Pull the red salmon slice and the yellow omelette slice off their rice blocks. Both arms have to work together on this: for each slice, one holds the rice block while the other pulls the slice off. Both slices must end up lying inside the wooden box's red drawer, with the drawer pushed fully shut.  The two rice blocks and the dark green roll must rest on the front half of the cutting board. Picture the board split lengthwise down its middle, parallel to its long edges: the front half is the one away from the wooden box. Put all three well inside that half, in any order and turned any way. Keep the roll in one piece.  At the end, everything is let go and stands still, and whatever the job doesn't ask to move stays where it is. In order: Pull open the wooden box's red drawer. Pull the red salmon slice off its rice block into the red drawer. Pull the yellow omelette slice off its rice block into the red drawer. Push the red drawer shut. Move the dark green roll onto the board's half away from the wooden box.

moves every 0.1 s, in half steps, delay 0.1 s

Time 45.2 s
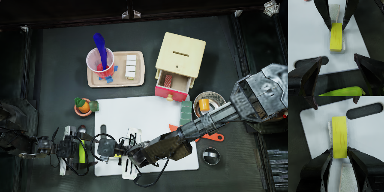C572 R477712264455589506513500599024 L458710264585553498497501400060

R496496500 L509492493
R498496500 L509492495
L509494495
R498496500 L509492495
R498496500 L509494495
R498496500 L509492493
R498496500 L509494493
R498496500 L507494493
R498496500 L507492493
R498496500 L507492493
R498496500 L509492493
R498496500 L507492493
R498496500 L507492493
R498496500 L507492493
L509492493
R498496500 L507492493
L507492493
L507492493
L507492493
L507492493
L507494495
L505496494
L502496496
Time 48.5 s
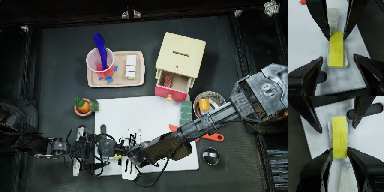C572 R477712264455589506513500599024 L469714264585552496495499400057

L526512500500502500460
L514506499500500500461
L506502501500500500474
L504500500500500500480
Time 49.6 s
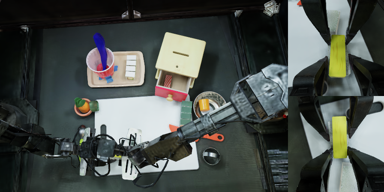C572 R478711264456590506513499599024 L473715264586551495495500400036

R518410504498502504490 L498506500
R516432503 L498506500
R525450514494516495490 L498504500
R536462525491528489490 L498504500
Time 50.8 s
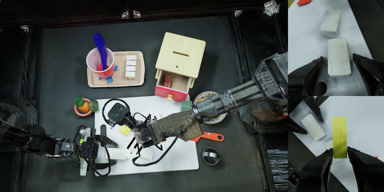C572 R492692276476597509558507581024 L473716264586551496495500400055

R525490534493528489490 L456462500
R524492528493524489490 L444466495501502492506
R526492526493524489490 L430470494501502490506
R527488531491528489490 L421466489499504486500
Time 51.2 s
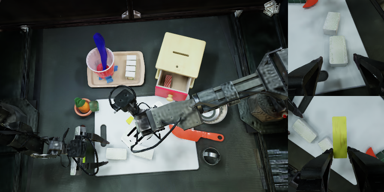C572 R496690281483598508572507569024 L465710264588548496496499400059

R531488539491534487490 L421474487499502486500
R534488543489538487490 L425484487501500486500
R538488548487540485490 L433492488501500488500
R542488546487542483490 L438496492501500488500
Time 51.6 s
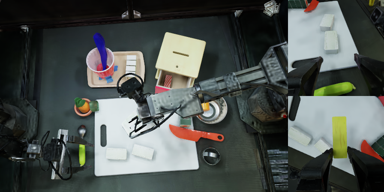C572 R500687286490599504584506553024 L453705260592539495494499400060

R544490546488542481490 L460500500501500494500
R544492544488540481490 L480504504
R544492544487540483490 L493508513
R544492544488542481490 L495506512
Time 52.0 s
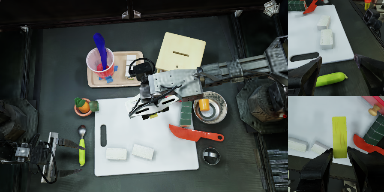C572 R505684294500600498595501531024 L447704258593535493493498400060

R544492544488542481490 L495506510
R544492542488542481490 L495506510
R546494542486542481490 L493506509
R544494542486540481490 L495506510
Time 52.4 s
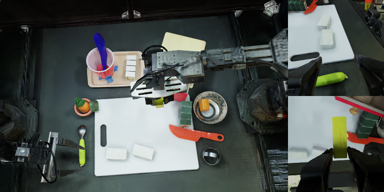C572 R511681301507599490600494507024 L447704258593535493494498400060

R546494546486540481490 L495506510
R544496544488538481490 L495506510
R534500529491528485490 L495506510
R530504525493522487490 L495506510
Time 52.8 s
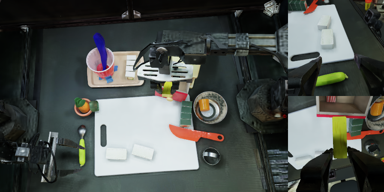C572 R516679308511597481598486485024 L447704258593535494494498400060

R528508523493518489490 L495506510
R528508523493516489490 L493506507
R522512524495510491490 L495506508
R520514518497506494490 L498504504
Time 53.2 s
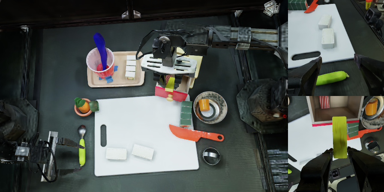C572 R519679312513596477595482476024 L447704259593535494494499400060

R519516514497502494490 L498502502
R517514516497502494490 L498502502
R517516516497502494490 L498502502
R517516516498502496490 L498502502
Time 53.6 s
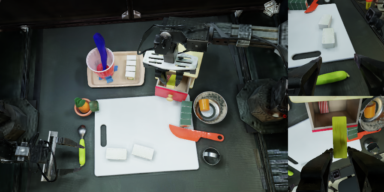C572 R520679315513596476595481474024 L447704259593536494494499400060

R515516509499502494490
R514512505
R512510501
R512510503
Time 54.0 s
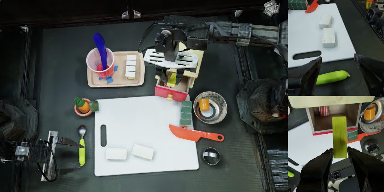C572 R520680316513596476595481474024 L447704260593536494494499400060

R512510503
R512510503
R512510501
R512510501
R510508501
R508508501
R508508501
R506506501
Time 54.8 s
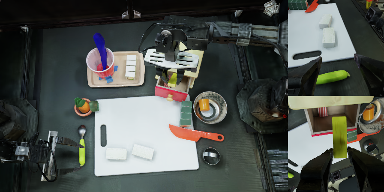C572 R521681316514596476594480474024 L447704260593536494494499400060

R506506501
R506506501
R504506502
R502504500
R502504500
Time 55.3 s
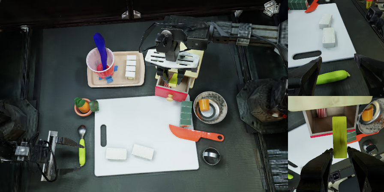C572 R522681316515596475594479473024 L447704260593536494494499400060

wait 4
R504524500494500501490
R506542503490500503490
R509552511494502501490
R513552517500502500490
R514550521506500497490
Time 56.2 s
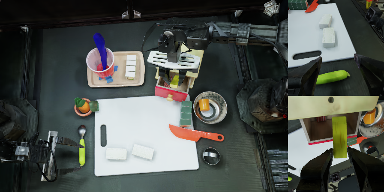C572 R523687318513595472594479474024 L447704260593536494494499400060

R514546525508498497490
R514546523510498495490
R514548521512496495490
R511548511514496495490
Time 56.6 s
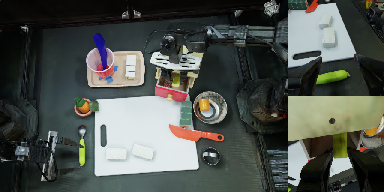C572 R526695322515596477594479474024 L447704260593536494494499400060

R508548503517496493490
R506546497519496494490
R505546490519494494490
R505546490517494493490
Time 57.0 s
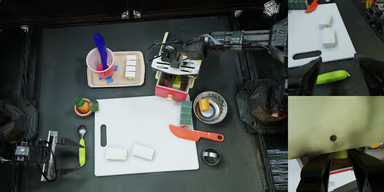C572 R527702324518598487594479473024 L447704260593536494494499400060

R505546492517494493490
R505532492510496495514
R503518494506498497511
R502508496502500498508
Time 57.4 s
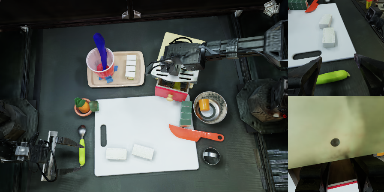C572 R528708323520598496594479474030 L447704260593536494494499400060

R502506496
R500506496
R500504496
R492474497
R484442499
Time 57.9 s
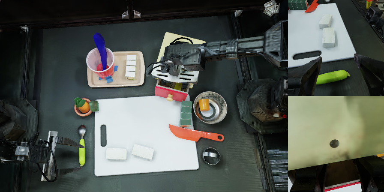C572 R529708323521598496594479474034 L447704260593536494494499400060

R471410491506500503500
R461390484511498507500
R461418460525496514500
R465452441534494519500
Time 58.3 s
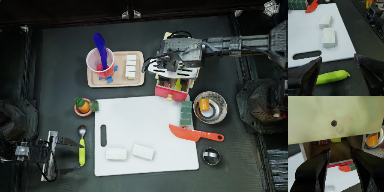C572 R525696322522598500594479472034 L447704260593536494494499400060

R470482431538492522505
R478498434541492518505
R486526457541492510511
R492550477544494500508
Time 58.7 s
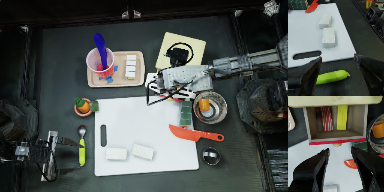C572 R521693312512597522596495471040 L447704260593536494494499400060

R503556512543496494507
R511550539543496490500
R517534560541496488500
R518524568537498487500
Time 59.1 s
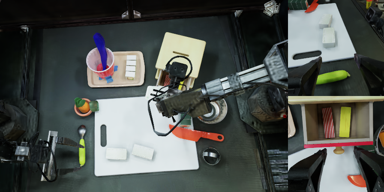C572 R522701314514588546596499472049 L447704260593536494494499400060

R514514547525498492500
R514512543523498494500
R514510545521500494500
R512510543519500494500
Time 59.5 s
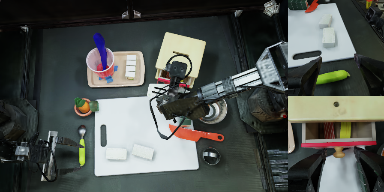C572 R524704322517579559596499474049 L447704260593536494494499400060

R511508539516502495500
R509506533514502495500
R511506529510502497500
R510504525508500497500
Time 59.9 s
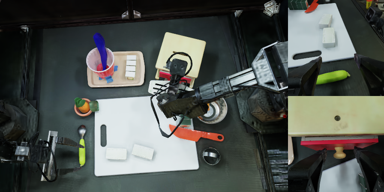C572 R525705328519574565596499473049 L447704260593536494494499400060

R508504523506500499500
R506504521
R506504521
R506502521
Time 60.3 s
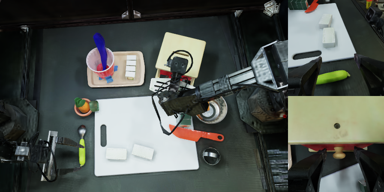C572 R527706331519572566596498474049 L447704260593536494494499400060

R505500514
R503498510
R501496508
R503496508
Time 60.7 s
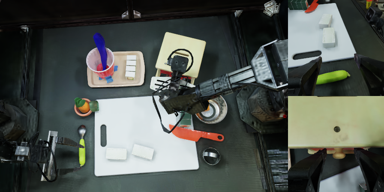C572 R527706332519572566596498474049 L447704260593536494494499400060

R503496508
R503496508
R501496508
R501496508
R501496508
R501496508
R501496508
R503496508
R503496506
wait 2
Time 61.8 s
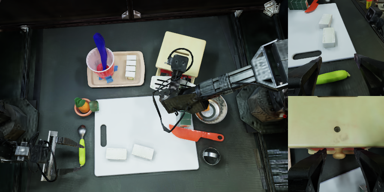C572 R527706333519572567597498474049 L447704260593536494494499400060

hold
R494488473
R485476446
R485476418496496502500
R491484401492490503500
R497488397488488505500
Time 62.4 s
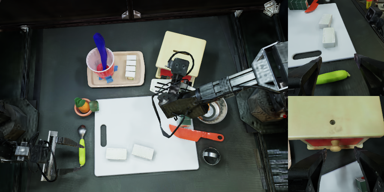C572 R528703327522571567596497472049 L447704260593536494494499400060

R507494398485486507500
R515498403483486507500
R520504409484486505500
R516506433488488503500
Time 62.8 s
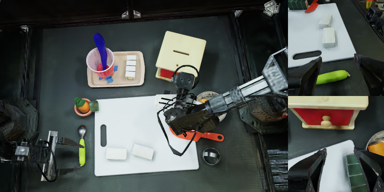C572 R530702313516576563598498478049 L447704260593536494494499400060

R513506443490488503500
R515506447490490501500
R513506447490490501500
R510506453492492501500
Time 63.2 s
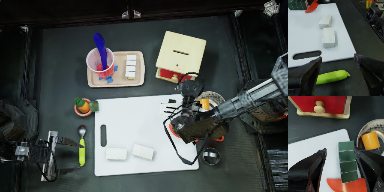C572 R532702306512580559598498482049 L447704260593536494494499400060

R510504459494492501500
R509504463494492501500
R507504463494492501500
R507506465494492501500
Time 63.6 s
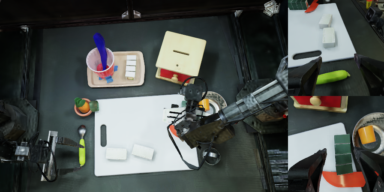C572 R534702302510581557599498484049 L447704260593536494494499400060

R507506465494494501500
R507506466494494499500
R507506470496494500500
R504504476496494500500
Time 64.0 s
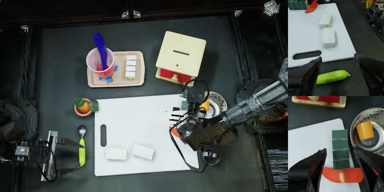C572 R535702300509582556599499486049 L447704260593536494494499400060

R502504478498494500500
R502504480
R502504480
R502504480
R502504482
R502504482
R501504484
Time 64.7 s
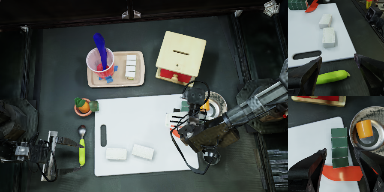C572 R535702299509583556599499487049 L447704260593536494494499400060

R501504488
R501504488
R501504488
R501504488
R501504488
R501504490
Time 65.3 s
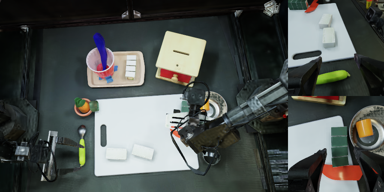C572 R535703298508583555599499487049 L447704260593536494494499400060

R501502494
hold
hold
hold
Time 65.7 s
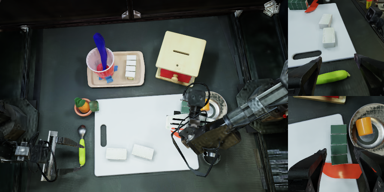C572 R535703297508583555599499488049 L447704260593536494494499400060

hold
R500512498
R498524498
R500532500500502500500
R500536500
R500536502
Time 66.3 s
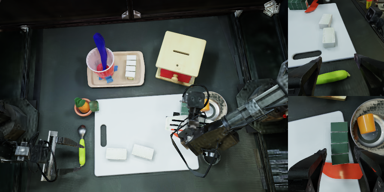C572 R535706296507583555599499487049 L447704260593536494494499400060

R500536502
R502536504
R502536504
R502524504500502498477
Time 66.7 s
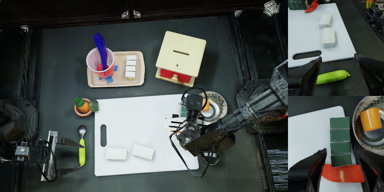C572 R535712296508584554599500487049 L447704260593536494494499400060

R502512504500502498477
R502506504502502498487
R502504504502502498490
R502506504500500498490
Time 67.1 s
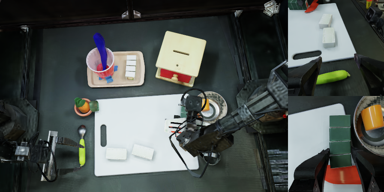C572 R535713296508584554599500487037 L447704260593536494494499400060

R502504504500500498490
R499482508
R497460510
R481444486500498500490
